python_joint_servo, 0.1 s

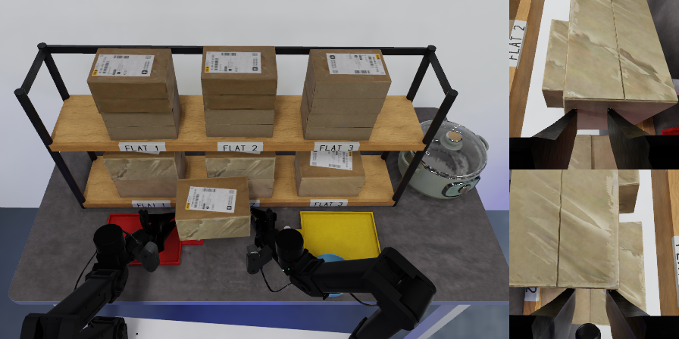R joints 49 85 28 48 16 -84, 314 -26 158, 83 53 -17, 20 1 98, 28. L joints -1 56 12 36 40 90, 294 186 159, 73 -67 -15, -21 0 -98, 28. Camera -246 -16 1084, 61 -1 -79, 2 -100 2
right.servo_j([0.863, 1.476, 0.495, 0.846, 0.282, -1.467])
right.gripper.move(0.028)
left.servo_j([-0.010, 0.979, 0.217, 0.621, 0.700, 1.575])
left.gripper.move(0.028)

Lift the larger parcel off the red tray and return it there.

right.servo_j([0.774, 1.347, 0.419, 0.857, -0.020, -1.500])
left.servo_j([-0.226, 1.019, 0.247, 0.708, 0.602, 1.553])
